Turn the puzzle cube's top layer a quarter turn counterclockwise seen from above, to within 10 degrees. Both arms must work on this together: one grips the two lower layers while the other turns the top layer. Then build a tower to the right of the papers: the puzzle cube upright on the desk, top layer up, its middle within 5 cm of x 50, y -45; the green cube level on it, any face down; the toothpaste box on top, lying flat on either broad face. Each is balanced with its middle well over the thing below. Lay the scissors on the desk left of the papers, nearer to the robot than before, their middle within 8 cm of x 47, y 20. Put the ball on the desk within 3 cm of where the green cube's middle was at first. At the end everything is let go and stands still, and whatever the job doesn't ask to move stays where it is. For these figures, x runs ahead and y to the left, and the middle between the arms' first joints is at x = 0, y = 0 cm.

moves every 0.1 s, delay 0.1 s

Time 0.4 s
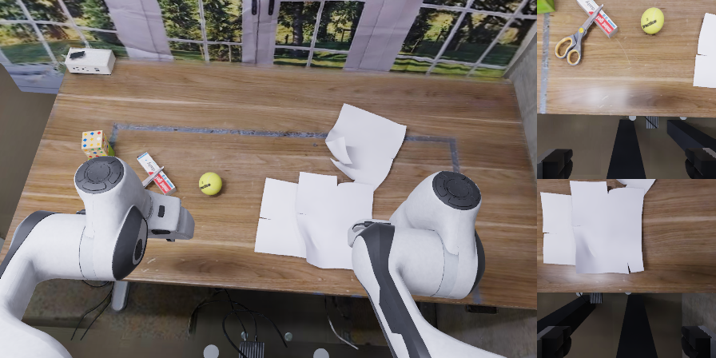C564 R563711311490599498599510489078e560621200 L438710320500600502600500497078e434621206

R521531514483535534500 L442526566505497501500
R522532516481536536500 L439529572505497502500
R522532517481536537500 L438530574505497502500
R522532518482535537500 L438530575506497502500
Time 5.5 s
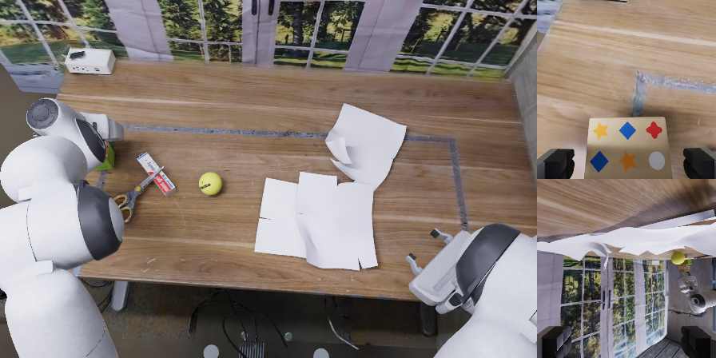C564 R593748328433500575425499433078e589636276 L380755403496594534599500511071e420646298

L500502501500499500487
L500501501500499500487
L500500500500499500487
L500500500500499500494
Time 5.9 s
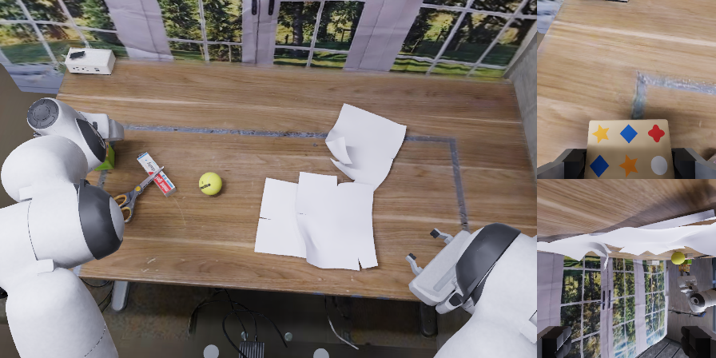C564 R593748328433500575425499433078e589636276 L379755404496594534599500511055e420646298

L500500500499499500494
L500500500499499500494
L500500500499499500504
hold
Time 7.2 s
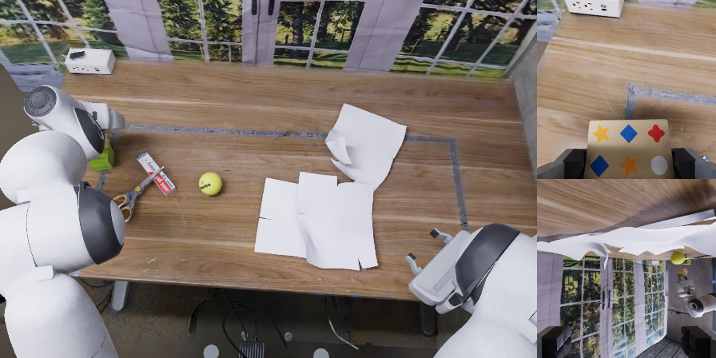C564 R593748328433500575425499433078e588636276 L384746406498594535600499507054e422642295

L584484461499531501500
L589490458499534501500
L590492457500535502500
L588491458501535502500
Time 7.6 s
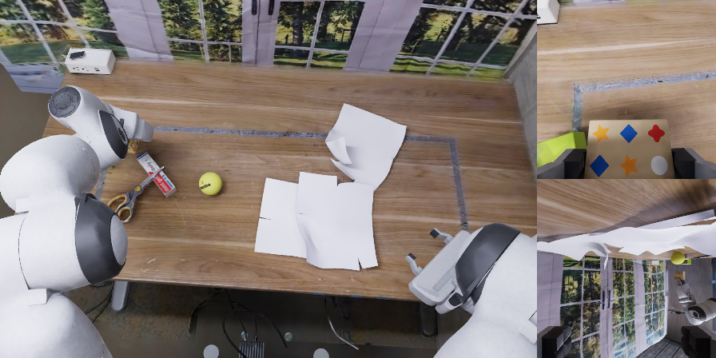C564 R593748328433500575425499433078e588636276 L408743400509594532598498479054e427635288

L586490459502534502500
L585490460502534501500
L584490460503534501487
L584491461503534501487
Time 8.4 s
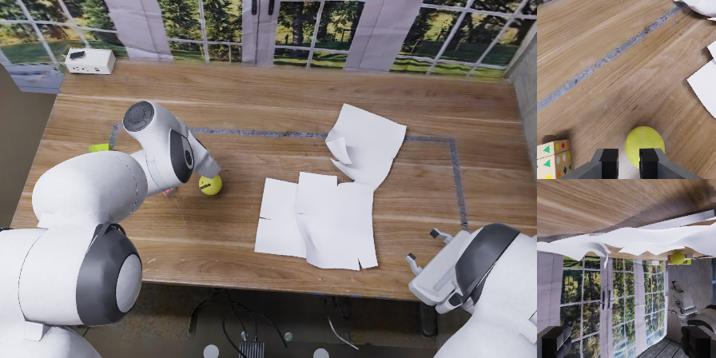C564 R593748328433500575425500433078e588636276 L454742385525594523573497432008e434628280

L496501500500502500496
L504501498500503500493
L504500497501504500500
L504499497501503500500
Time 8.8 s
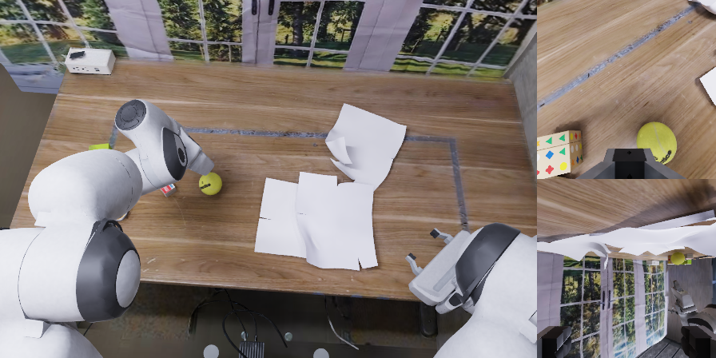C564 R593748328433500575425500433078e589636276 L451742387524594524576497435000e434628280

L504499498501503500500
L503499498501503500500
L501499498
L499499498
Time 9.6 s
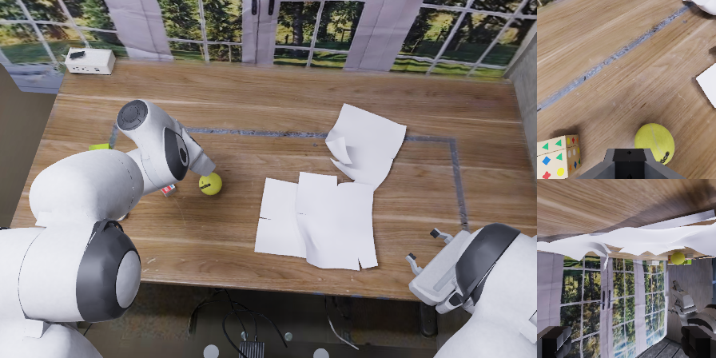C564 R593748328433500575425500433078e588636275 L452742386525594524573498432000e434628280

L499499498
L500499498
L500499498
L497501503496499503540
L493502508492498506540
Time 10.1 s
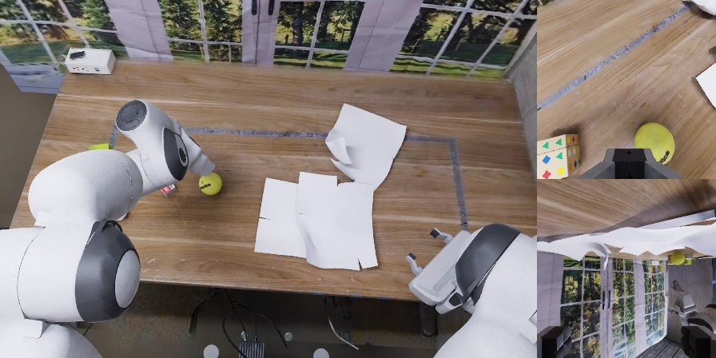C564 R593748328433500575425500433078e588636276 L452742386525594524574498432005e434628280

L487504518485496512540
L482505530479494517540
L478510542474492521533
L476516551471491524518
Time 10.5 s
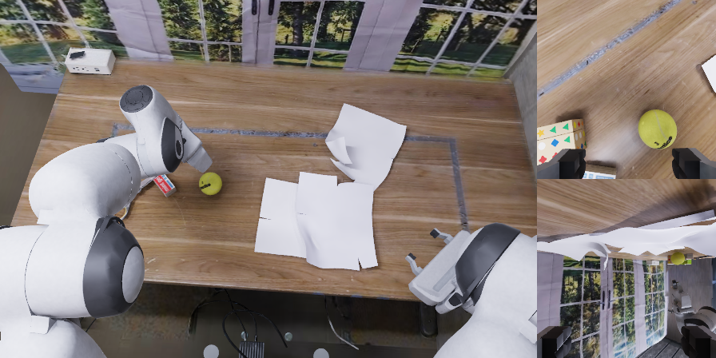C564 R593748328433500575425500433078e588636276 L448742387515598510575495434068e435631283

L472523555470490526500
L469528557469490528500
L469532553472491527500
L470533548475492527500
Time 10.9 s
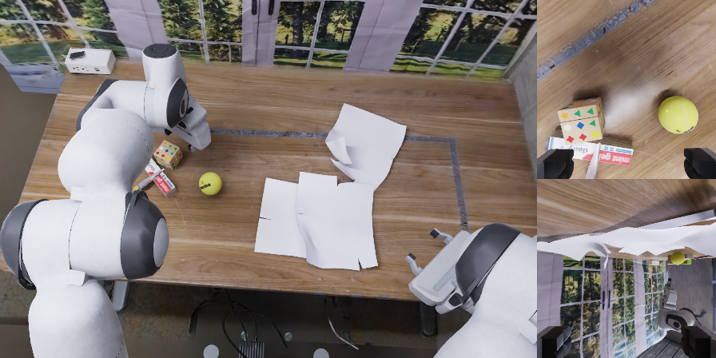C564 R593748328433500575425500433078e588636275 L442744397496598480580491441076e439644297

L474532539481493524500
L477529531486494521500
L482524522492496517500
L485517515496497514500
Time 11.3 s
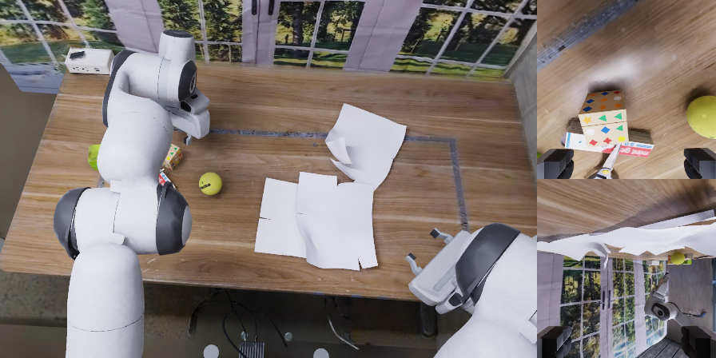C564 R593747328433500575425500433078e588636275 L436753405484590459584491447076e441668312

L489508510499498512500
L491500507501498511500
L492496505501498511500
L492495504501498511500
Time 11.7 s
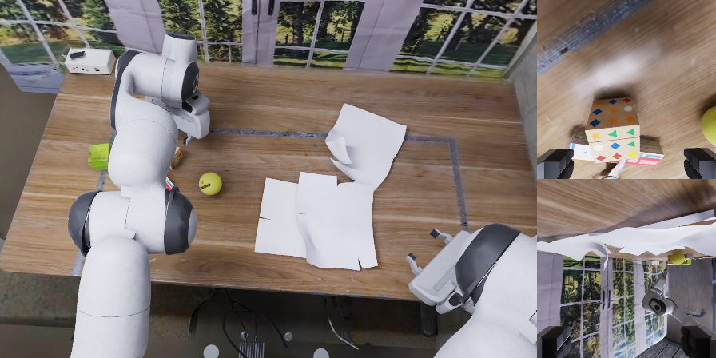C564 R593747328433500575425500433078e588636275 L435757407482588457585492447076e441679315

L492496503501498511500
L493497502500498510500
L495498502500499508500
L498500502500500506500
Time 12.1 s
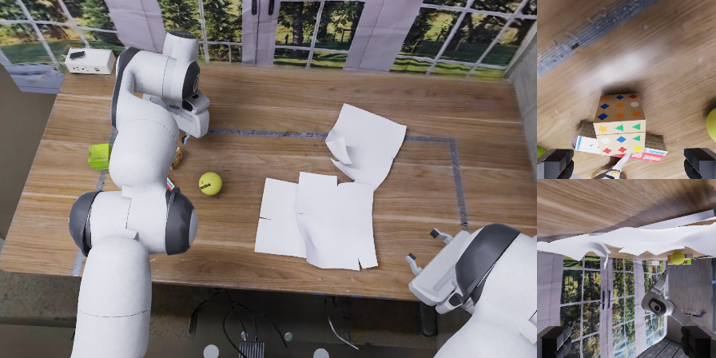C564 R593747328433500575425500433078e588636275 L434756408478587457585496448076e442679315

L499502502500500503500
L499503501
L498502501
L498500500
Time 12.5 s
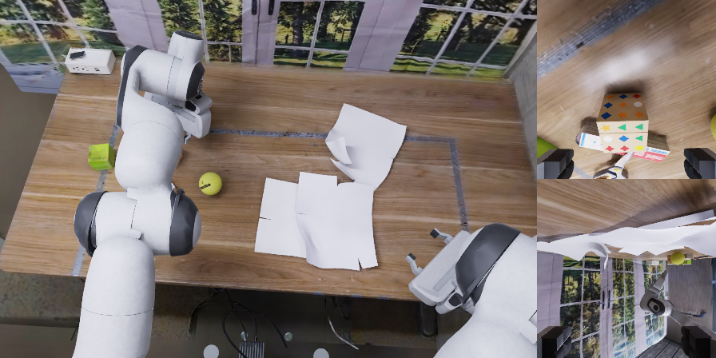C564 R593747328433500575425500433078e588636275 L434756408474586457586500448076e443681316

hold
hold
hold
hold
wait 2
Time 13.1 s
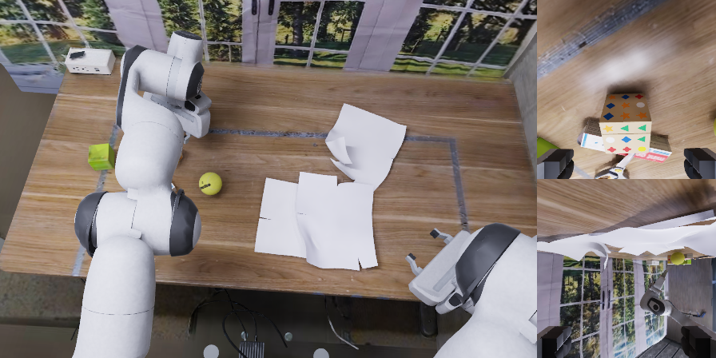C564 R593747328433500575425500433078e588636275 L433756408473586457586501448076e442682316

hold
L502499499
L502499499
hold
hold
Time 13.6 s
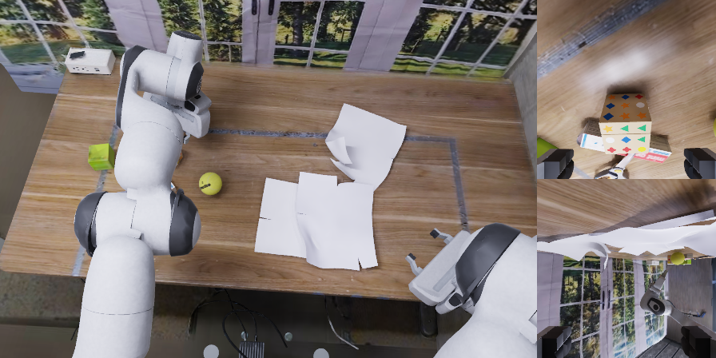C564 R593747328433500575425500433078e588636275 L433757408474586457586500449076e442682316

hold
hold
hold
hold
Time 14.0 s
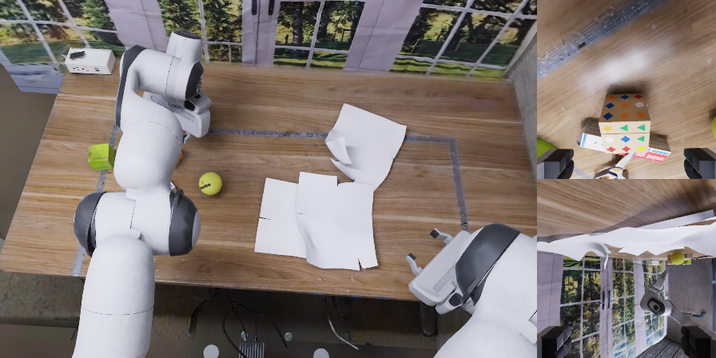C564 R593747328433500575425500433078e588636275 L433756408474587457586500449076e442682316

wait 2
L498509497500499500500
L495518495500498499500
L493525493
L492530492501497499500
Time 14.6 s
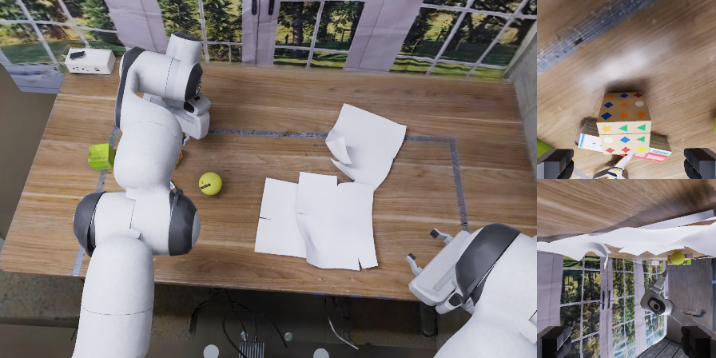C564 R593747328433500575425500433078e588636275 L432758407474586456586499449076e442681316

L493529491501497499500
L495525491502497499500
L497520492502497499500
L499516493503497500500
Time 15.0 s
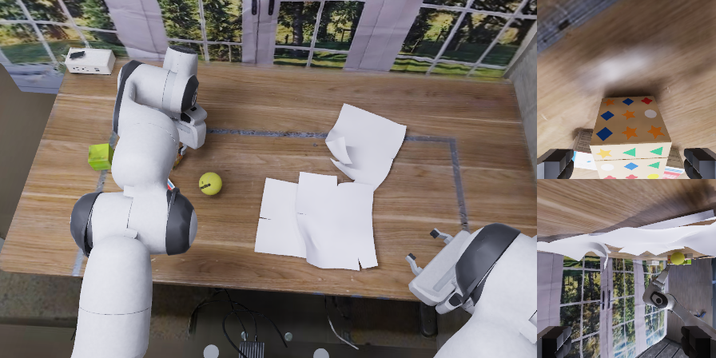C564 R593747328433500575425500433078e588636275 L429767404475586455586498449076e441681316

L500512494503497500500
L500509496503497500500
L500507497502497500500
L500506498502497500500
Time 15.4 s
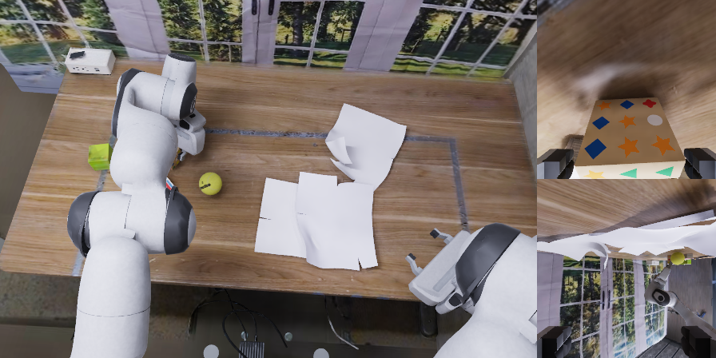C564 R593747328433500575425500433078e588636275 L429771402476586455586497449076e441679315

L501505500503497501500
L501504502503497501500
L502503503503497501500
L502502503503497501500
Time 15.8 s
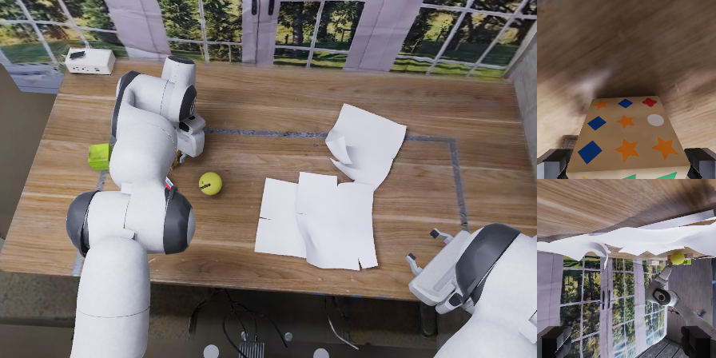C564 R593747328433500575425500433078e588636275 L428771401476586455586497449076e440678315

L502501503503497501494
L502502503503497501494
L501501502502497500487
L501501501502498500487
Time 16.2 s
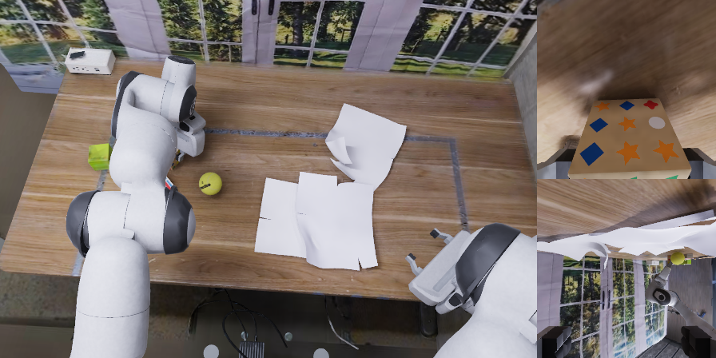C564 R593747328433500575425500433078e588636275 L428772402476586456586498450065e440678315

L501501501501499500487
L501501500500499500487
L501501500500500500494
L501501500500500500494
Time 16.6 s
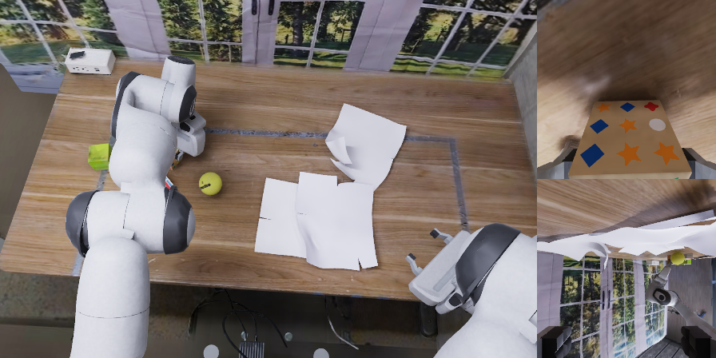C564 R593747328433500575425500433078e588636275 L429772402476587456587499451055e440678315

L500501500500500500494
L500501500500500500504
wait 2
L501489502502500499500
L501478503504500498500
L504461505507501496500
L506446506510502494500
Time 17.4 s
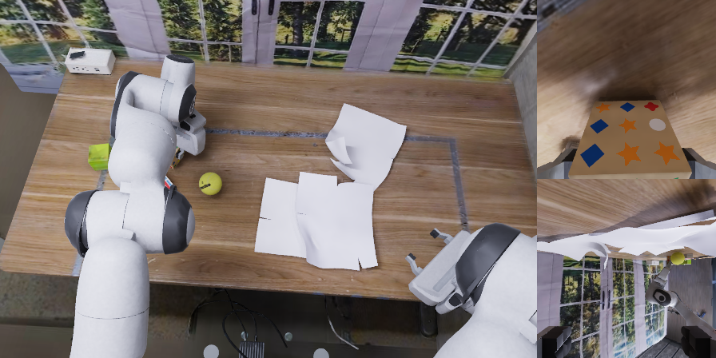C564 R593747328433500575425500433078e588636275 L429770403478588458587499451055e440675314

L515444507513504489500
L522448507515507485500
L530462506516511480500
L535475506517513478500
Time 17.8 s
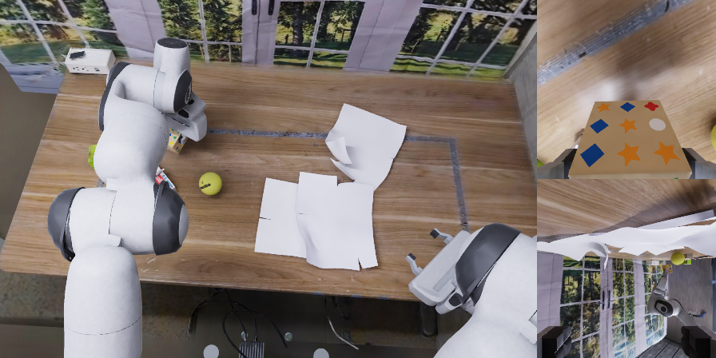C564 R593747328433500575425500433078e588636275 L435756408486595472586498449055e440663310

L538488507517515477500
L539495508517516477500
L540498509518517478500
L540498511518517478500
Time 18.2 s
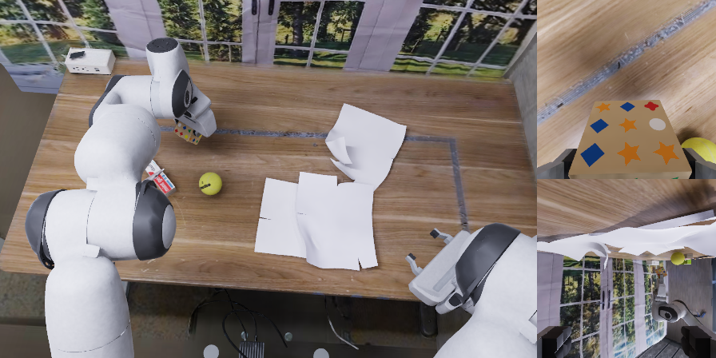C564 R593747328433500575425500433078e588636275 L448752411508599490578488439055e437654305

L540496512519517478500
L540495512519517478500
L539494513520517478500
L539494514520517478500
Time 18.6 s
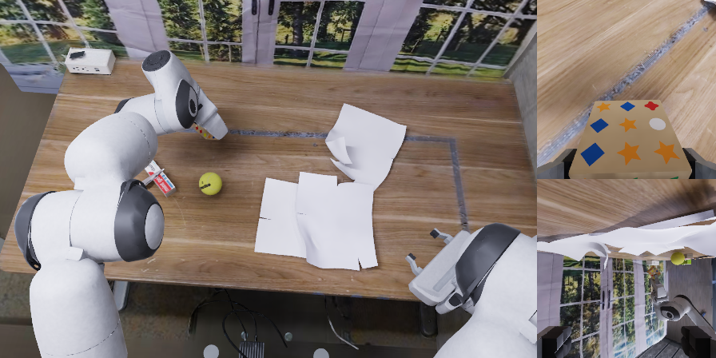C564 R593747328433500575425500433078e588636275 L461752414531595506565483426055e433653304

L540495517521516478500
L540497520521516477500
L541501522521516477500
L541503524522516476500
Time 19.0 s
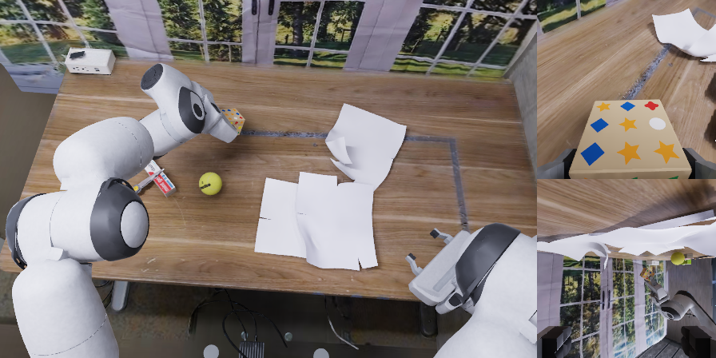C564 R593747328433500575425500433078e588636275 L475750416553583516550484415055e427654305

L540508526522515476500
L539511529522514475500
L533520531520511477500
L528528532519509479500
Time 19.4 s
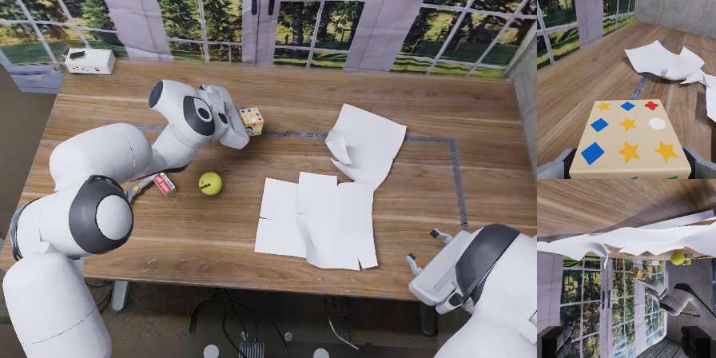C564 R593747328433500575425500433078e588636275 L488752417572566519534490406055e421664309

L517532530515506484500
L509532527512503488500
L501525524509501491500e493553509
L497517521508501494500e493543506
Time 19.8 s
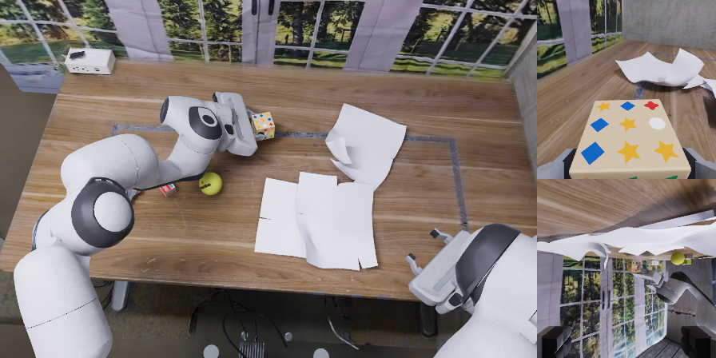C564 R593747328433500575425500433078e588636275 L496763419582554519526494404055e418679314

L494507519507500496500
L491501518507500498500
L490498516506500499500
L491497515506501500500
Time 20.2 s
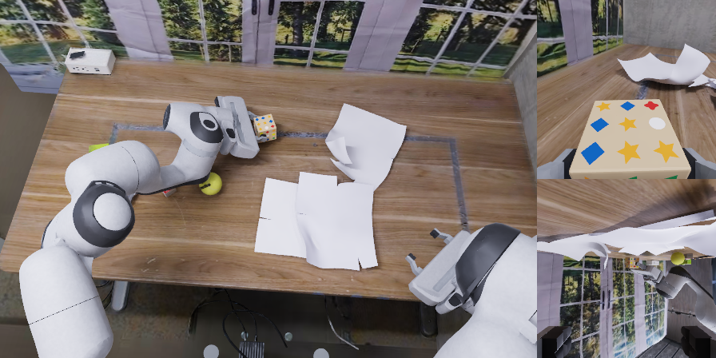C564 R593747328433500575425500433078e588636275 L497766421584550520527494404055e417686315

L492497514506501500500
L492498513506501500500
L492499512505501499500
L494501508503501499500
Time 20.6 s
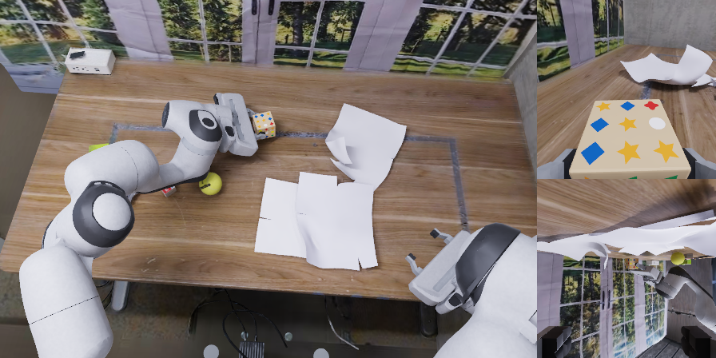C564 R593747328433500575425500433078e588636275 L496765423584550522526498404055e417687315

L497502504
hold
L503499499
L503498498
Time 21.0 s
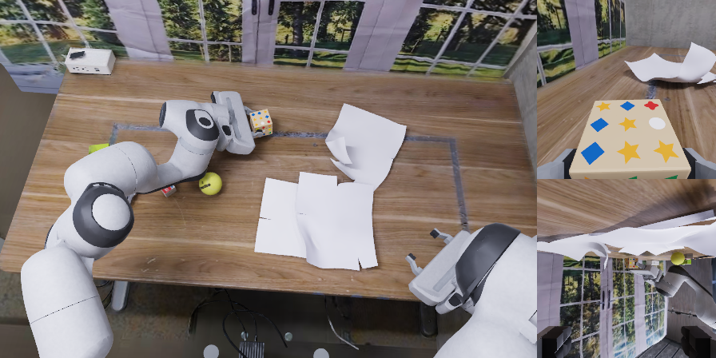C564 R593747328433500575425500433078e588636275 L494766425584549523526500403055e417689315

L502497499
L501498499
hold
hold
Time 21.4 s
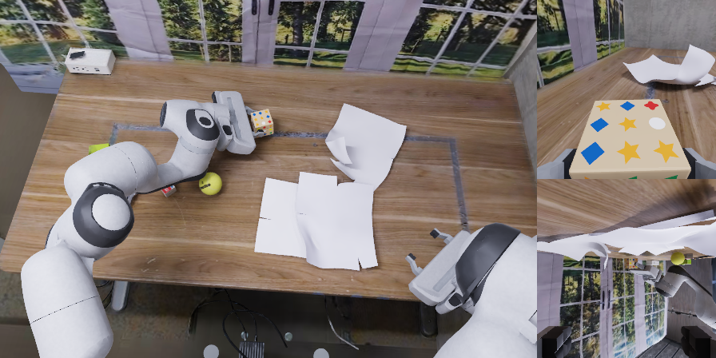C564 R593747328433500575425500433078e588636275 L495766425585548522525499403055e417690315

hold
L500505499
L500511499
L500515499
L500518499
L500518500e498519501
L500517502e497520500
L500514503
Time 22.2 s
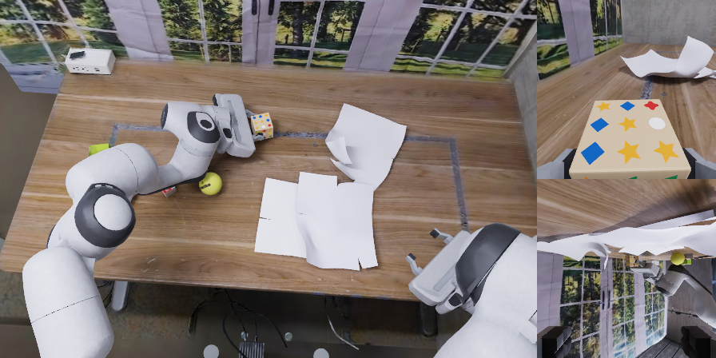C564 R593747328433500575425500433078e588636275 L495769424584550520524500403055e417691315

L500510504499497497500
L499506504499496497500
L499505503499497498500
L500506502499497498500
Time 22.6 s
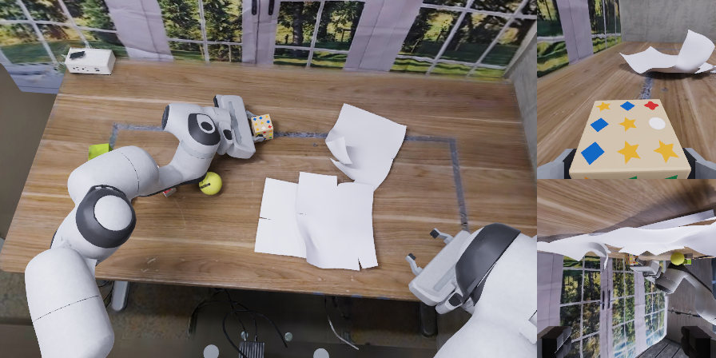C564 R593747328433500575425500433078e588636275 L495771424584550521523501403055e417694315

L500506501499497498500
L500506501498497498500
L500506501498497498500
L500507501499498499524
L501507500499498500524
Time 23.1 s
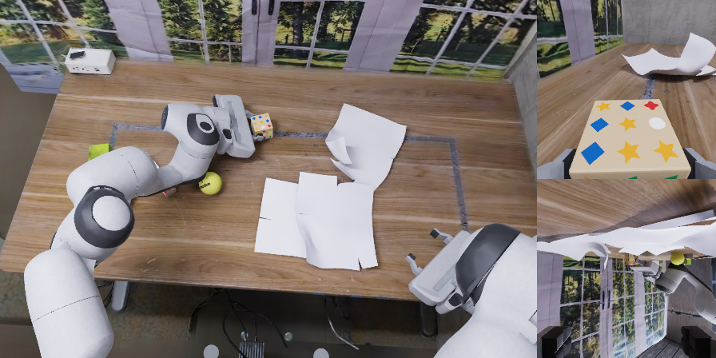C564 R593747328433500575425500433078e588636275 L495771425585549521525500403057e416694315

L502508499500499500518
L503508498
L503508497
L503508497
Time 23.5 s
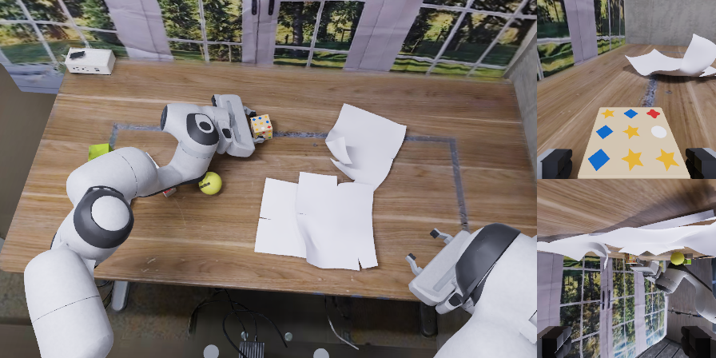C564 R593747328433500575425500433078e588636275 L494771425585549522526500403078e416695315

L503506497499500503500
L503505497498500506500
L502502497496500512500
L502499497494500518500
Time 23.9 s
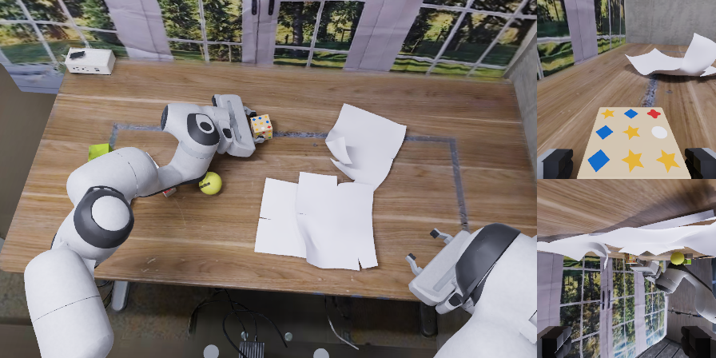C564 R593747328433500575425500433078e588636275 L495771425584550522526499403077e417694315

L501494497493500523500
L499486498493500526500
L496477501493500528500
L491467504494500528500
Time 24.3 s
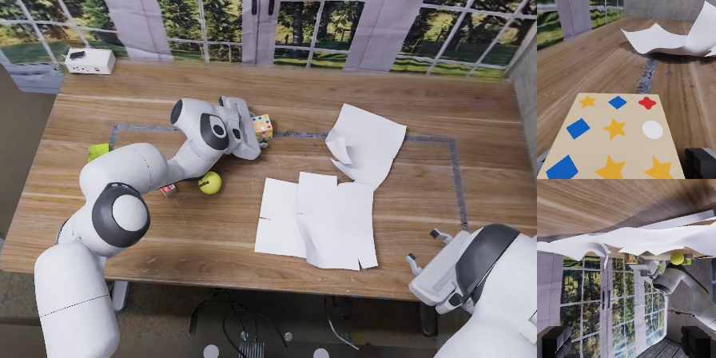C564 R593747328433500575425500433078e588636275 L497776423574565518526497403077e424690316

L487459506494499529500
L484454507493499528500
L482452507493499526500
L482453507494499523500
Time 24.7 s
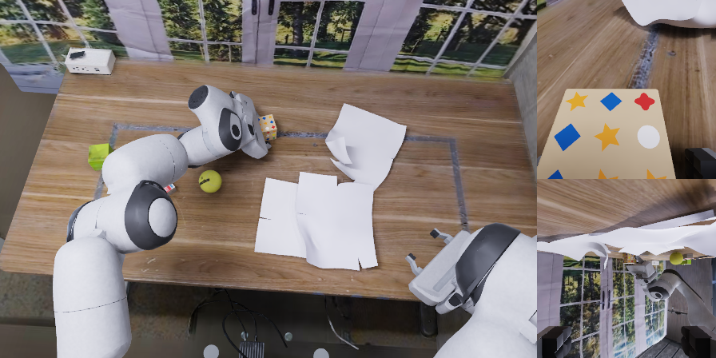C564 R593747328433500575425500433078e588636275 L499775422555583513526499403077e435683316

L482455507495498519500
L481459507496498515500
L481461507497497512500
L481462507498497509500
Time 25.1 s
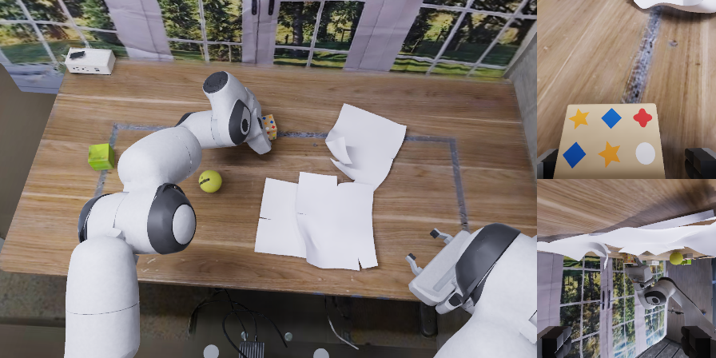C564 R593747328433500575425500433078e588636275 L499772422540591509525499403077e442679315

L482462507498497507500
L483462507499497505500
L483462507499497504500
L483462507499497504500
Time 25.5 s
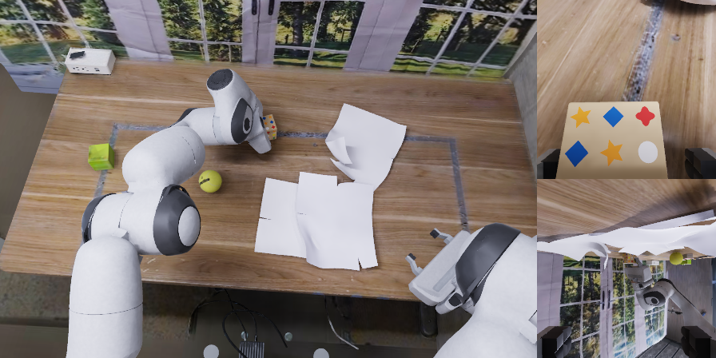C564 R593747328433500575425500433078e588636275 L498772423536593509525499403077e444679315

L484462506499498504500
L486463506500498503500
L491467505
L497474503
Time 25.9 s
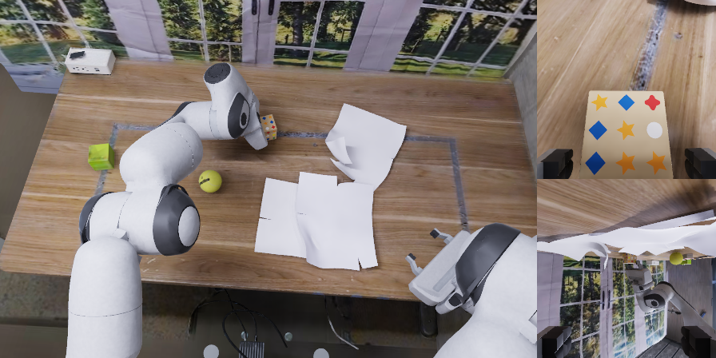C564 R593747328433500575425500433078e588636275 L495768424533594508527499404077e444677314

L501485500
L502496498
L502504497
L501506498
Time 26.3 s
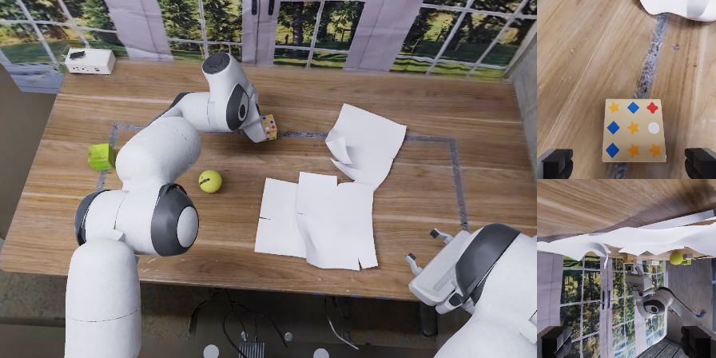C564 R593747328433500575425500433078e588636275 L494762425532594509527500404077e444673313

L500504500
L500501502
L501499503
L501499503
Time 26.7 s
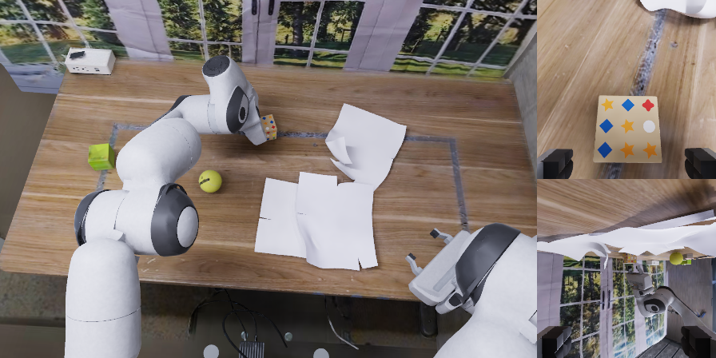C564 R593747328433500575425500433078e588636275 L494763424532594508528499404077e444673313

L500500502
hold
hold
hold
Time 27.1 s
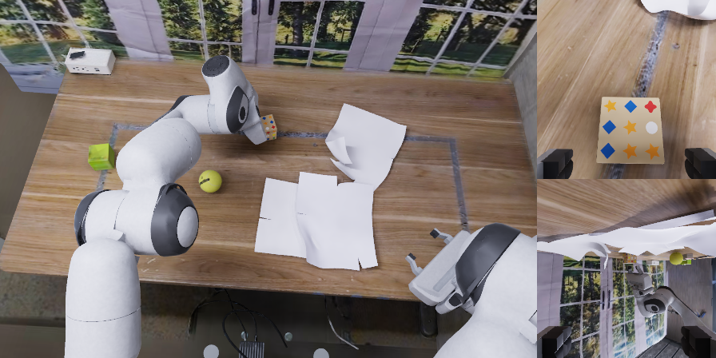C564 R593747328433500575425500433078e588636275 L494763424533594509528499404077e444673313

L506505503
L511509506500503500500
L514512506
L516515507
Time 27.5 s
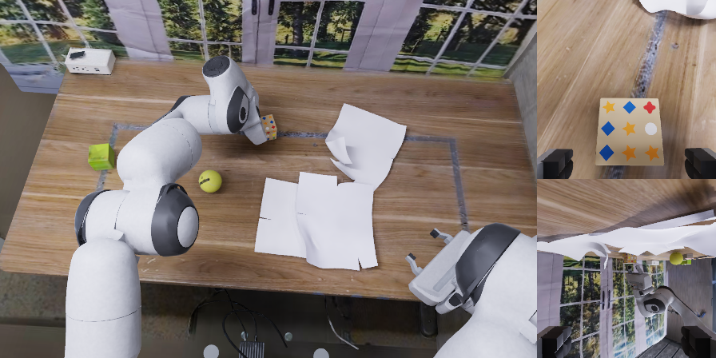C564 R593747328433500575425500433078e588636275 L495763424533594509527500404077e444674314

L515514507
L512513506
L508510506
L505508505
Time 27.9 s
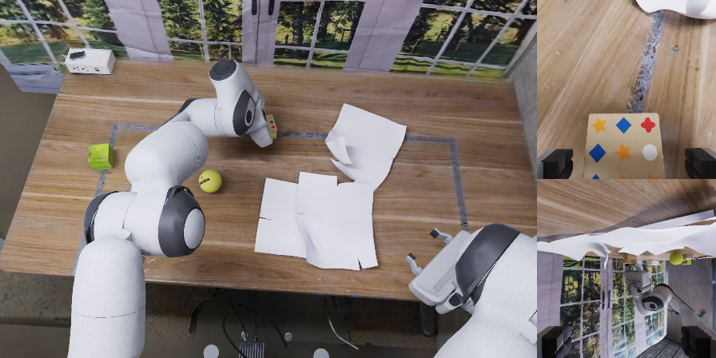C564 R593747328433500575425500433078e588636275 L499767424534594508525499403077e446677314

L503505506
L502503505
L502503505
L502503505
